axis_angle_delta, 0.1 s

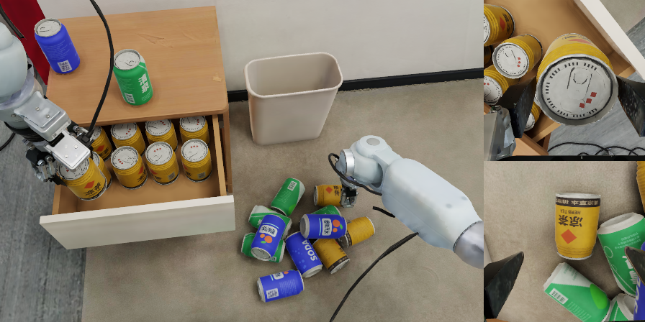R 574 -356 137, 28 -4 -96, -96 8 -28, 91. L 521 231 501, 3 -6 -100, -70 71 -7, 66. Camera 86 1 1193, 50 -9 -86, -17 -98 0

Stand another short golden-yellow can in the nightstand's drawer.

right position: 0.0 -0.9 -0.9; rotation: 0.16 0.69 -0.71 3.6; gripper: 9.0
left position: 0.2 0.9 -0.3; rotation: 0.82 0.29 -0.49 2.0; gripper: 2.5
